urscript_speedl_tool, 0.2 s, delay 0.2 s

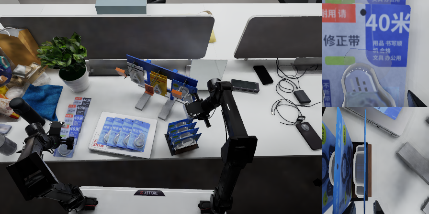R 153 811 465, -53 85 -2, -29 -17 94, 20. L -479 943 390, 6 90 43, 100 -2 -9, 88. Camera 987, 1 84 54, 100 -1 0

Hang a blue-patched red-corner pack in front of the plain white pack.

speedl(in_tool([-0.013, 0.005, 0.026, 0.12, 0.00, 0.06]), a=5) # right
rq_move(196) # right
speedl(in_tool([-0.005, 0.002, 0.029, 0.00, 0.00, 0.00]), a=5) # left
rq_move(0) # left
